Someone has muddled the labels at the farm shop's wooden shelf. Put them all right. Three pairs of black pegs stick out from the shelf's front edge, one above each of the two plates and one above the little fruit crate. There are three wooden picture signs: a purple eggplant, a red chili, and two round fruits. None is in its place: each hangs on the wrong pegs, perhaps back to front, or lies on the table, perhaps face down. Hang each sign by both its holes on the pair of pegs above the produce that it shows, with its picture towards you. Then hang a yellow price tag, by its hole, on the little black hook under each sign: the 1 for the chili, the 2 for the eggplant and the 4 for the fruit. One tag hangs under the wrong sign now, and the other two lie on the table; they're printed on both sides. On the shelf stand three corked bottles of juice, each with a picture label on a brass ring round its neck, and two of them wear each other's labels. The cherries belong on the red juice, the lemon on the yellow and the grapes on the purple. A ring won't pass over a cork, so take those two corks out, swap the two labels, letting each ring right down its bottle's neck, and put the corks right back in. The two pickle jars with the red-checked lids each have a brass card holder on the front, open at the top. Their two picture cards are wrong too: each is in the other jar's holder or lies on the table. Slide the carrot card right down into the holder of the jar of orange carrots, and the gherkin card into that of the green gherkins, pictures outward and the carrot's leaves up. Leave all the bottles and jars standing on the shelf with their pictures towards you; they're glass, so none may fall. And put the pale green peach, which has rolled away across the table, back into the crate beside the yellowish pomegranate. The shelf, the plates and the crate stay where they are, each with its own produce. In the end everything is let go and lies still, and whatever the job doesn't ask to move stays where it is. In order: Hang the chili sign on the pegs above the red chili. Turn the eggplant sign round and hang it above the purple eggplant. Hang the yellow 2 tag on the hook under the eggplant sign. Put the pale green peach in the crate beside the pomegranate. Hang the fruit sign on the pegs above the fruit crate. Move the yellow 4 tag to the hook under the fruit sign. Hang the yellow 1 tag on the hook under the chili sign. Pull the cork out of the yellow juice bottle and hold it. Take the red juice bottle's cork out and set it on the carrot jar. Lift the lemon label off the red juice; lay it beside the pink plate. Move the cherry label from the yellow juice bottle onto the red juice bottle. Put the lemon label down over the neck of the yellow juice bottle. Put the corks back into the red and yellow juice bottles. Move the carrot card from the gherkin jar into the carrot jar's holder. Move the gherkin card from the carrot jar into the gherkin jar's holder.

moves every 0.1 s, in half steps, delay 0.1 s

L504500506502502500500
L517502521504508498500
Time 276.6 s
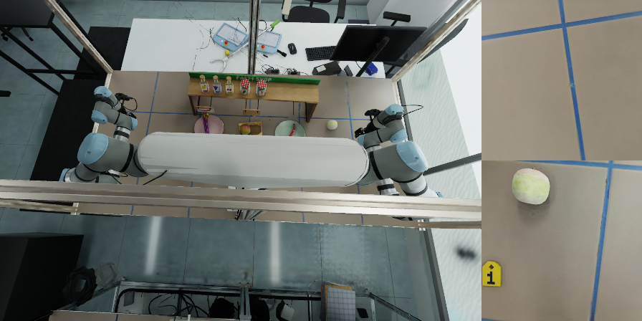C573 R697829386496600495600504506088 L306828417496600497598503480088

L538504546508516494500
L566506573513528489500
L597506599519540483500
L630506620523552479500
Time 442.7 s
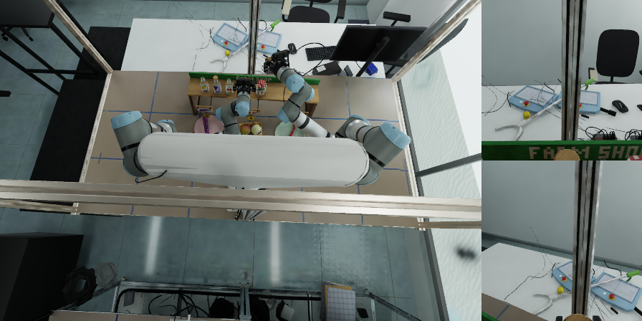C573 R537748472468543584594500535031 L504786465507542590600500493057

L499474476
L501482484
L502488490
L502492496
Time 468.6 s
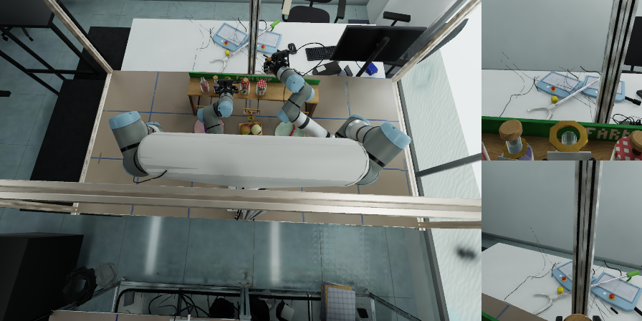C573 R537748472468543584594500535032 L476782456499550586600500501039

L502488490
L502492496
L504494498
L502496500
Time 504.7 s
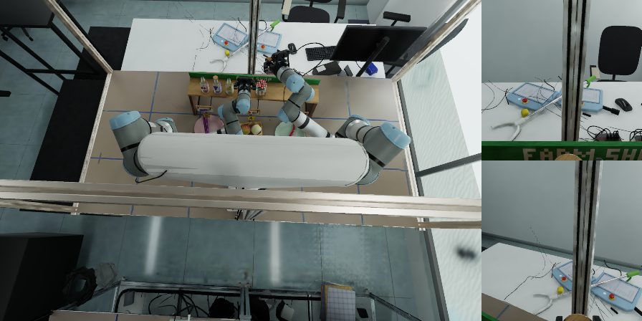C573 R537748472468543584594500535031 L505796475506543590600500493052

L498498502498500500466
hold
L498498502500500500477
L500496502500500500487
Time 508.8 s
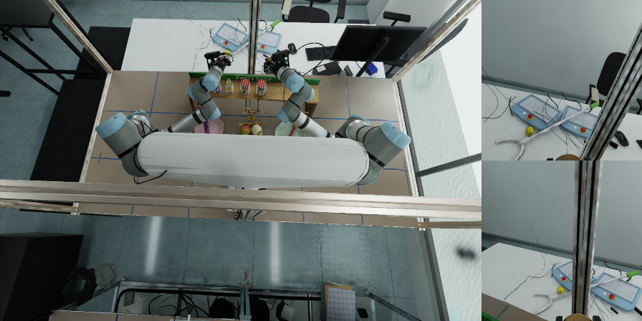C573 R537748472468543584594500535031 L470765490515542589597476496031

L486512497502500498490
L445540485502500492490
L390574465501502482490
L337602440501502472490
L300610418498504466490
L295600404498504464490
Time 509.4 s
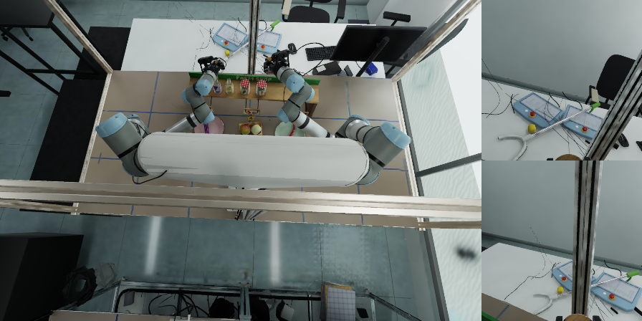C573 R537748472468543584594500535031 L455774486518540590595468495031

L327576410499502470490
L381546434499502480490
L428524458499502488490
L465512476500502494490
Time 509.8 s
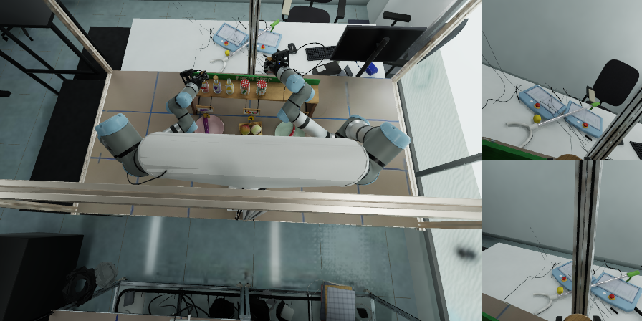C573 R537748472468543584594500535031 L436782476524538589590457494031

L485506487
L494504494
hold
hold
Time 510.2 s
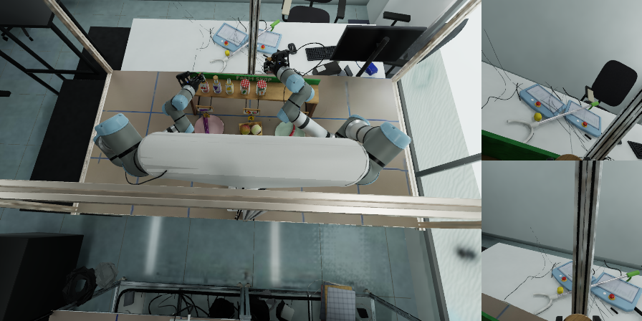C573 R537748472468543584594500535031 L433783475525538589590456494031

hold
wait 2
L502504506
L503508514
L503508514
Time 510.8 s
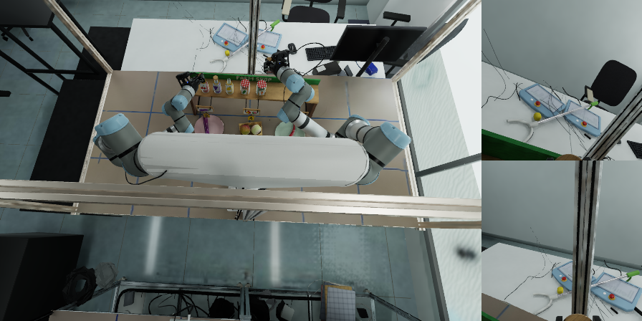C573 R537748472468543584594500535031 L433784475525538589590456494031

L503508516498500500490
L501508518
L499506518
L499506514
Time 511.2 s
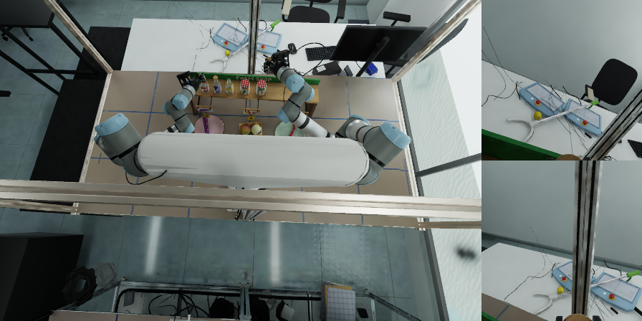C573 R537748472468543584594500535031 L434785477525539589590456494031

L497504510
L496504506
L494504504
L494504504
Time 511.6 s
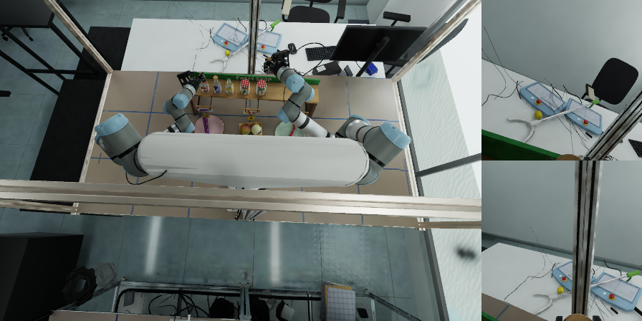C573 R537748472468543584594500535031 L434786478525539589590456494031

L494504504
L492504502
L492504502
L490502502
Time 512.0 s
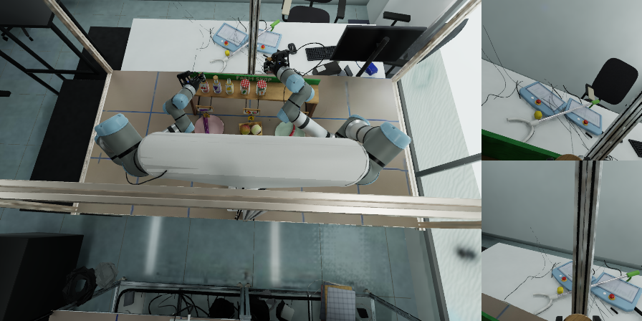C573 R537748472468543584594500535031 L434786478525539589590456494031

L492502502
L490502502
L490502502
L490502502
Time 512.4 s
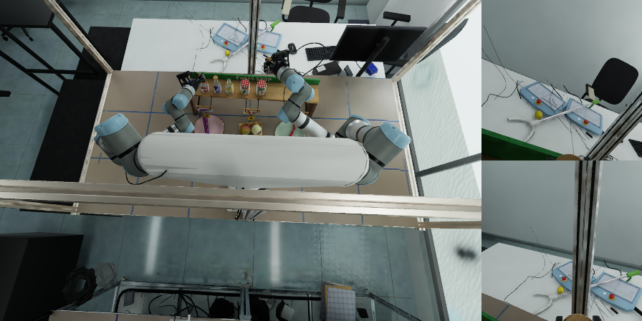C573 R537748472468543584594500535031 L433787478525539589590456494031

L490502502
L492502502
L492502502
L492502502
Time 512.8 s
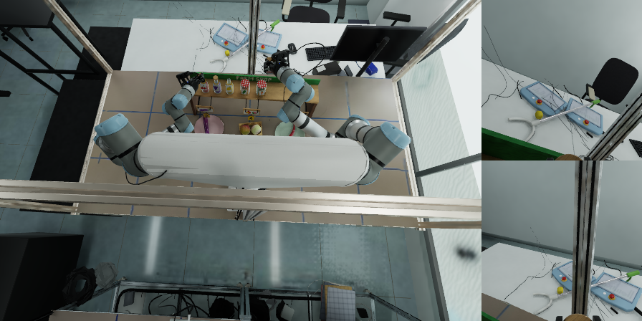C573 R537748472468543584594500535031 L432787478525539589590456494031

L492502502
L494502502500500506490
L498502502501500512490
L502502502501500518490
L504502500501500520490
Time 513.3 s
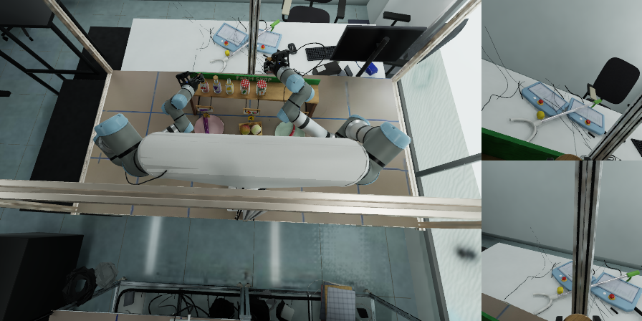C573 R537748472468543584594500535031 L431788478524540589591459494031

L510498500501500522490
L510500498501500520490
L510500498501500522490
L510500498501500524490
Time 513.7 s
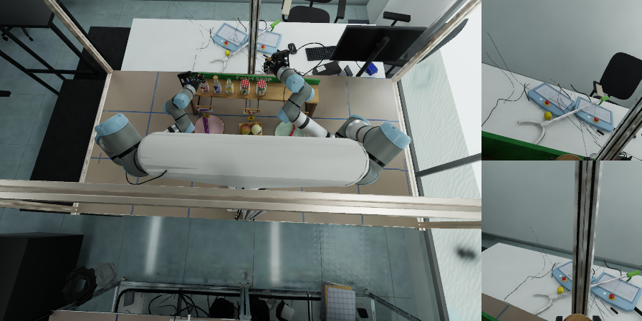C573 R537748472468543584594500535031 L432788478520541589594467494031

L510500498503502528490
L508500500503502522490
L510500500503502524490
L510500500501500526490
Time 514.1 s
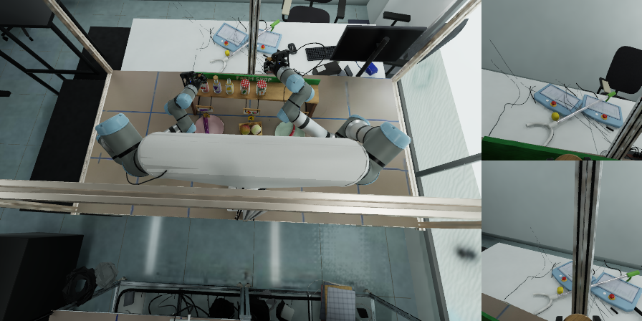C573 R537748472468543584594500535031 L432788478516542589597477493031

L510500498501500528490
L508500498501500524490
L508500498501500516490
L506498498500500510490
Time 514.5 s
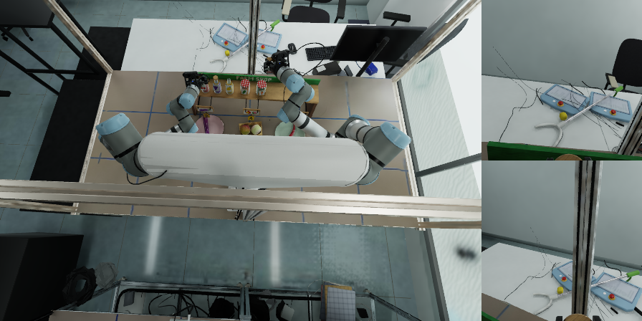C573 R537748472468543584594500535031 L433788478512543589599487493031

L506498498
L506498498
L504498498
L504498500
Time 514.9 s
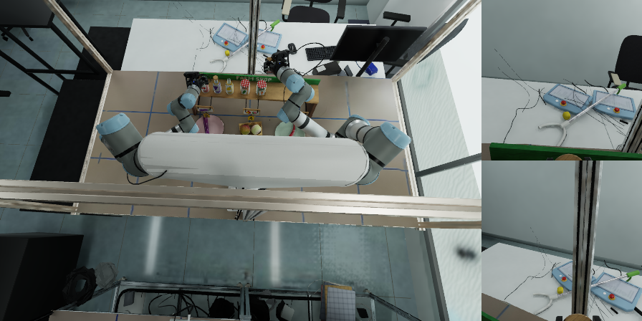C573 R537748472468543584594500535031 L433788478511543589599489493031

hold
hold
hold
hold
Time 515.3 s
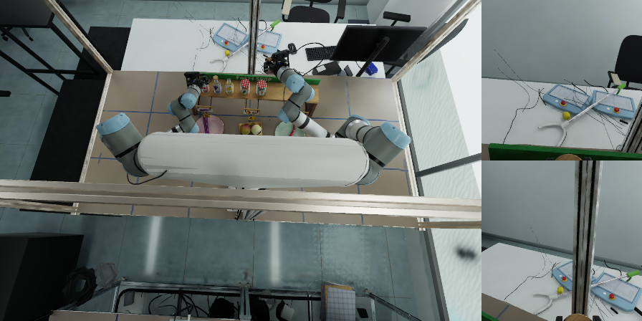C573 R537748472468543584594500535031 L434788478511543589599490493031

hold
L500502500500500502490
L500506500500500504490
L500508500502500506490
L502510500502500508490
L502512500502500510490
L502514500500500510490
L502514500500500510490
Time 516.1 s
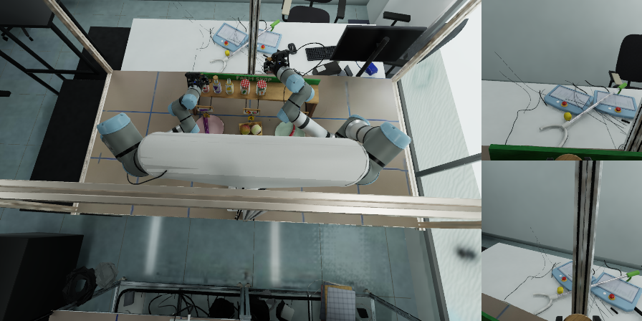C573 R537748472468543584594500535031 L434789478509543590600493493031

L500514500500500510490
L500514500500500510490
L500514500500500510490
L500510500500500508526
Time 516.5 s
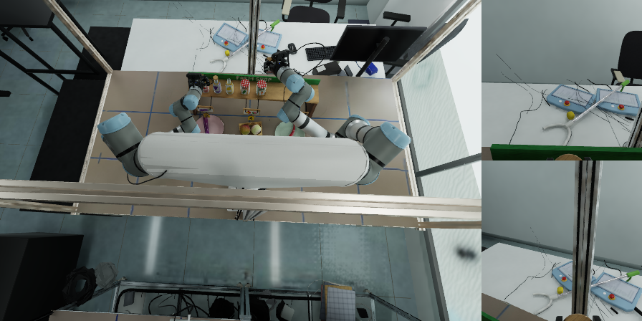C573 R537748472468543584594500535031 L434790478508543590600497493031

L500508500500500506526
L500506500500500504526
L500504500500500502526
L500498496500498502520
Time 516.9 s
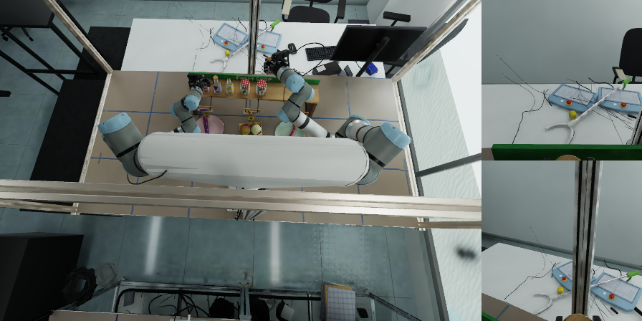C573 R537748472468543584594500535031 L434791478507543590600499493053

L500492490
L499486484500500500505
L499478480500500500505
L497482484500500500505
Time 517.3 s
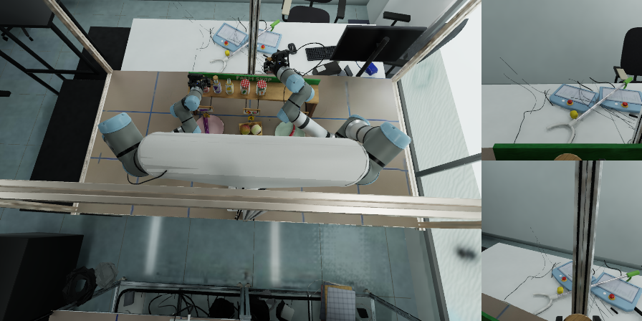C573 R537748472468543584594500535031 L435790477506543590600500493057

L497488488500500500505
L498494492
L498496496
hold
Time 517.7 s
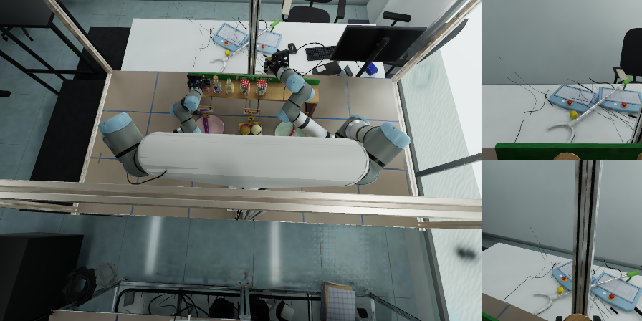C573 R537748472468543584594500535031 L434789475506543590600500493062

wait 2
L495510486502502500500
L488536457506504500500
L476564415514508499500
L462582376518512497500
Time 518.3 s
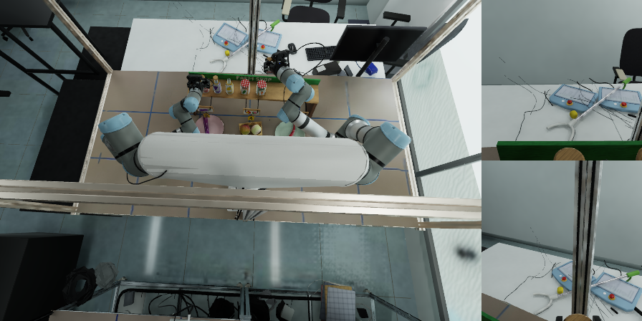C573 R537748472468543584594500535031 L433791472507541591600500492062

L451582358522512497500
L453564370518510497500
L463542406514508497500
L477522441508504498500
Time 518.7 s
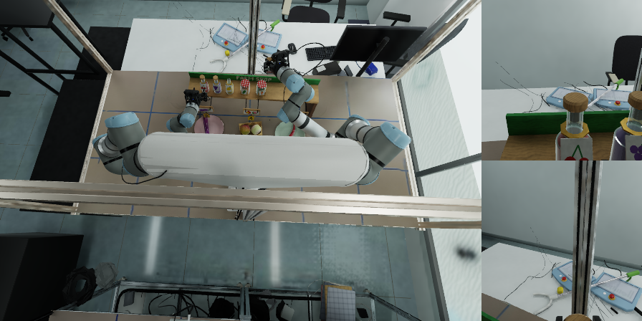C573 R537748472468543584594500535031 L428801457512534593599500488062

L488510469
L495504484
L498502494
hold
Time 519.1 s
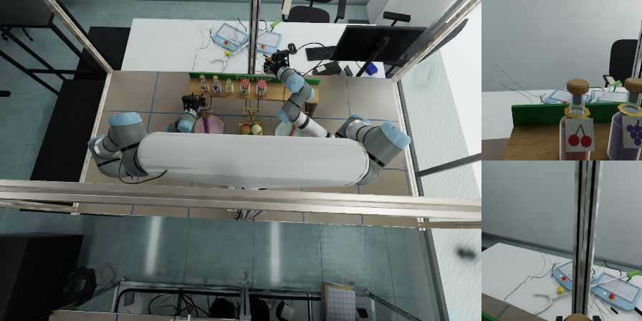C573 R537748472468543584594500535031 L427802453513532594599500487062

hold
hold
R492510506500502498490
R471536525498510494490
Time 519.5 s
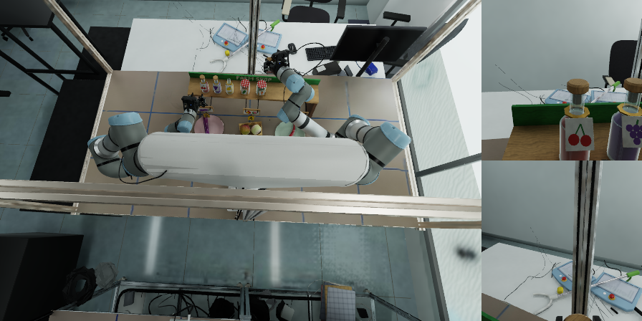C573 R537748472468543584594500535031 L427802453513532594599499487062

R436574551493522488490
R395616569491536480490
R353648573491546472490
R317664557494552462490
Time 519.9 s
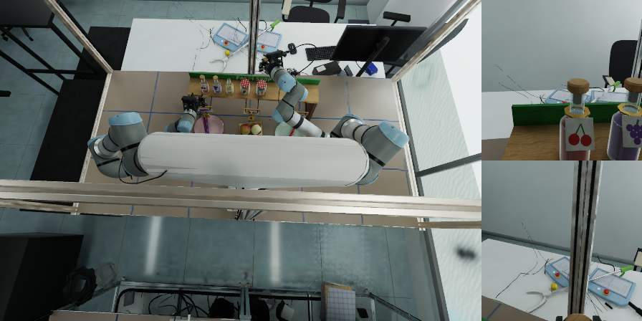C573 R529758479479547586597496526031 L426802453513532594599499487062

R348630536496540468490
R328622507502538462490
R315604475506534456490
R295590448512530451490
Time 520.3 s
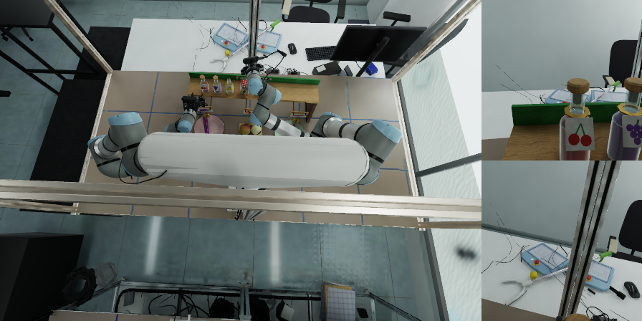C573 R509775484503549587598482508031 L427802453513532594599499487062

R290568426513524449490
R308544417516518453490
R348524427514510463490
R397510447511506475490
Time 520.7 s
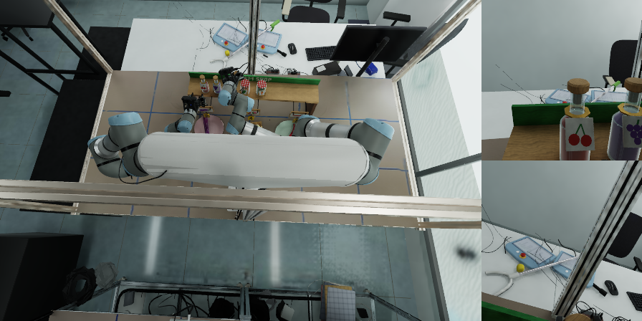C573 R486784476521542588592462496031 L426802453513532594599499487062

R438502467505502486490
R465500482504502492490
R481500489
R490498495
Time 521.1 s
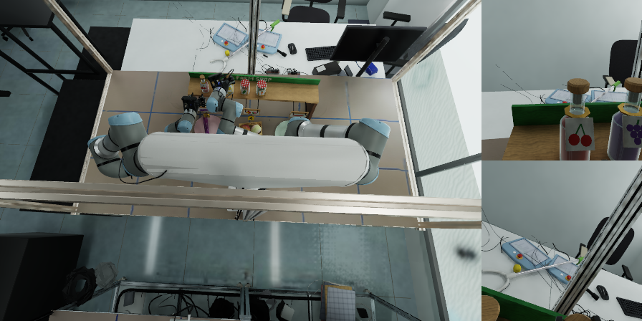C573 R478784472524538589590457494031 L426802453513532594599499487062

R494498496
R496498498
hold
hold
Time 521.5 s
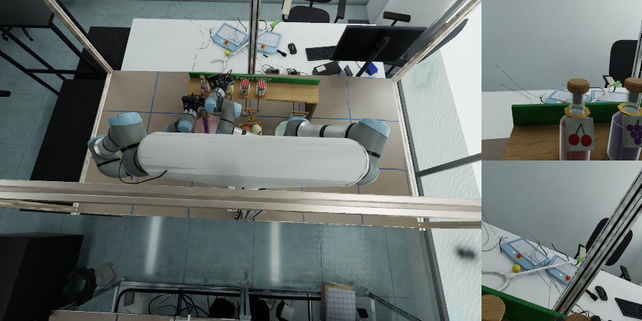C573 R478784472525538589590456494031 L426802453513532594599499487062

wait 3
R502504508
R503508514
R503508514
R503508520
R503508520498502500490
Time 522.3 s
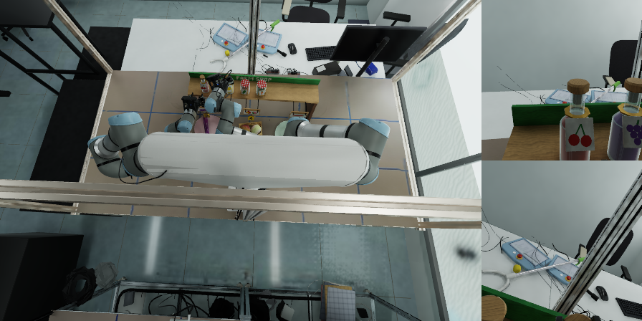C573 R477785473525538589590456494031 L426802453513532594599499487062

R501506520
R501504516
R498504510
R498506508
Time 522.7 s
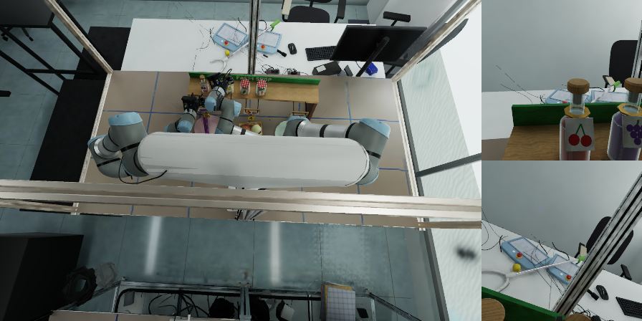C573 R477786474525539589590456494031 L426802453513532594599499487062

R496506504
R496504504
R496504504
R496502502
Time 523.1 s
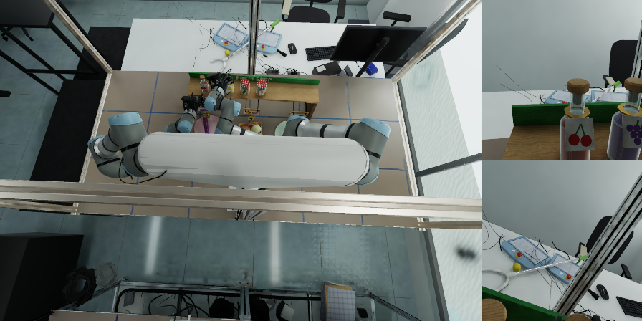C573 R477787475525539589590456494031 L426802453513532594599499487062

R496502502
R496502502
R496502502
R494502500
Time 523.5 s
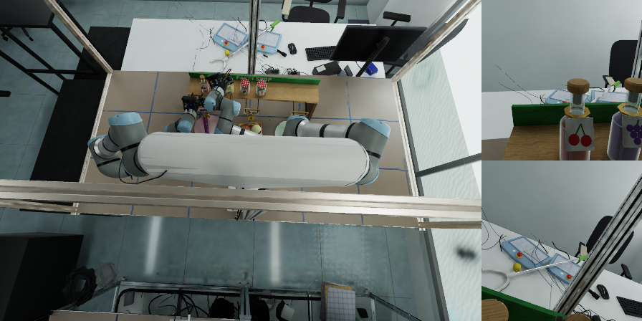C573 R477787475526539589590456493031 L426802453513532594599499487062

R494502500
R494502500
R494502500
R494502500
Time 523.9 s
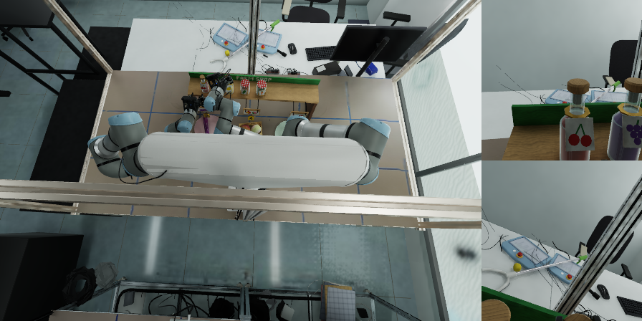C573 R476787475526539589590456493031 L426802453513532594599499487062

R494502500
R494502500
R494502500
R498502500500500506490
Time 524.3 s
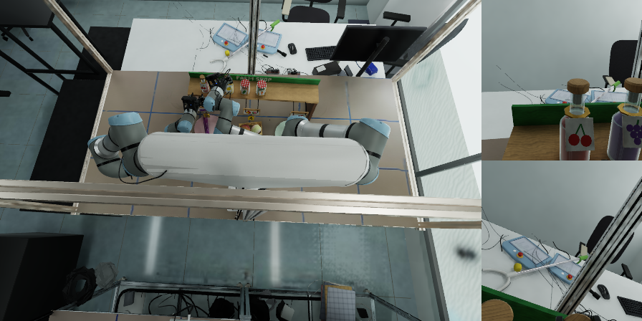C573 R476788475526539589590456493031 L426802453513532594599499487062

R500502500501500512490
R502502498501500518490
R506504500501500522490
R510506500503500524490
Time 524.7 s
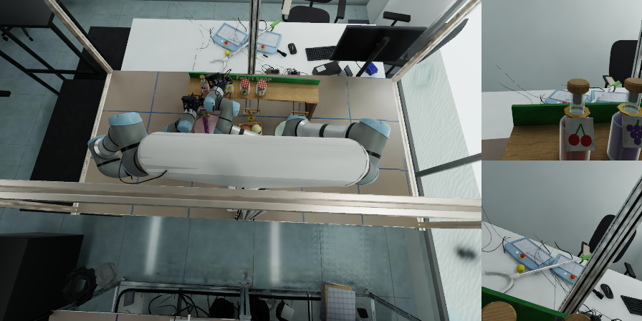C573 R475788475523540589592461493031 L426802453513532594599499487062

R510504502503500520490
R510504502503500522490
R510504502501500524490
R510504502501500528490
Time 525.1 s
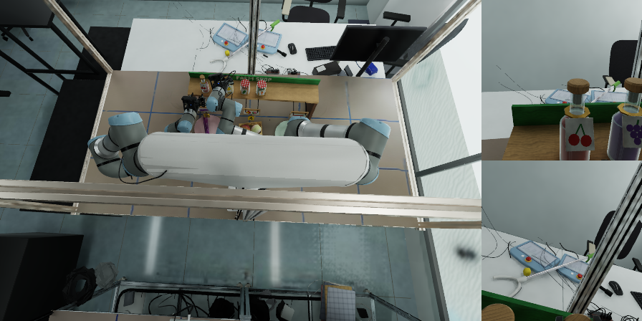C573 R476788475520541589595469493031 L426802453513532594599499487062

R510504502501500524490
R510504502501500524490
R510504503501500526490
R510504503503500528490
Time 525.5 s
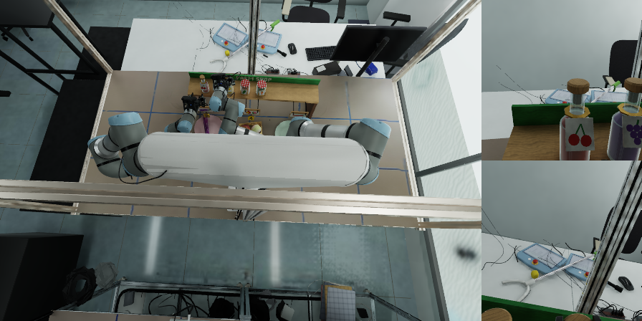C573 R476788475515542589598480493031 L426802453513532594599499487062

R508502504503500524490
R508502502503500516490
R506500502500500510490
R506500502
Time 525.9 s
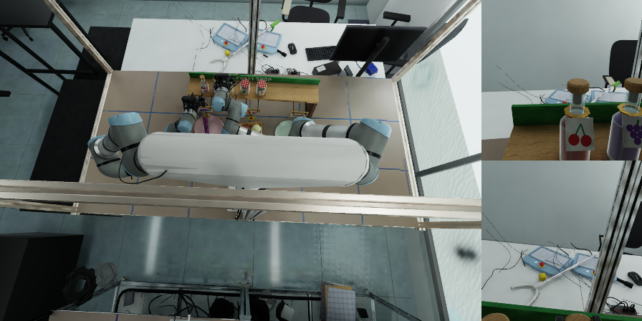C573 R477788475511542590599489493031 L426802453513532594599499487062

R504500502
R504500502
R504502502
R504502502
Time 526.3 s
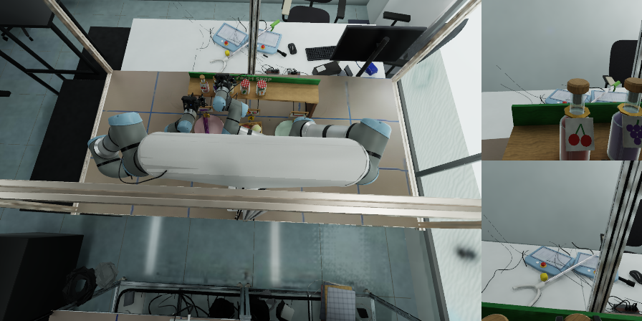C573 R477788475511543590599490493031 L426802453513532594599499487062

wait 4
R500502500
R500504500500500504490
R500506500
R500508500502500508490
